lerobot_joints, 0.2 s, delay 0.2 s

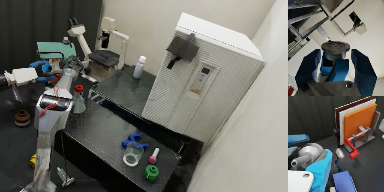R joints 32 113 -110 44 40 91, 456 139 244, 37 77 -52, 87 -48 -9, 43. L joints -12 82 -28 3 -53 -5, 451 144 239, 95 -29 7, 19 77 61, 67. Camera -253 -536 786, 83 21 -51, 40 -87 29
{"right_j1.pos": 31.7, "right_j2.pos": 113.1, "right_j3.pos": -109.6, "right_j4.pos": 43.9, "right_j5.pos": 40.4, "right_j6.pos": 90.6, "right_grip.pos": 36, "left_j1.pos": -11.7, "left_j2.pos": 82.2, "left_j3.pos": -27.9, "left_j4.pos": 2.6, "left_j5.pos": -53.4, "left_j6.pos": -4.7, "left_grip.pos": 56}

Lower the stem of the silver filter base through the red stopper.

{"right_j1.pos": 31.7, "right_j2.pos": 113.1, "right_j3.pos": -109.6, "right_j4.pos": 43.9, "right_j5.pos": 40.4, "right_j6.pos": 90.6, "right_grip.pos": 0, "left_j1.pos": -13.2, "left_j2.pos": 84.4, "left_j3.pos": -30.1, "left_j4.pos": 0.2, "left_j5.pos": -53.4, "left_j6.pos": -3.1, "left_grip.pos": 56}
